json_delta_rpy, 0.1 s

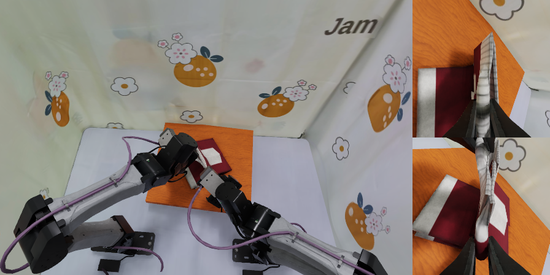R 203 -52 150, 78 41 -47, 61 -64 46, 11. L 269 34 187, 67 -25 -70, 42 -65 63, 11. Camera -116 -30 916, 52 1 -85, 7 -100 2

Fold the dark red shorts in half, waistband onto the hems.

{"right": {"position": {"x": -3.2, "y": 7.1, "z": -7.7}, "rotation": {"roll": -5.6, "pitch": -1.8, "yaw": 0.5}, "grip": 0.00}, "left": {"position": {"x": -4.5, "y": 8.6, "z": -15.8}, "rotation": {"roll": -2.7, "pitch": -0.2, "yaw": 0.2}, "grip": 0.00}}
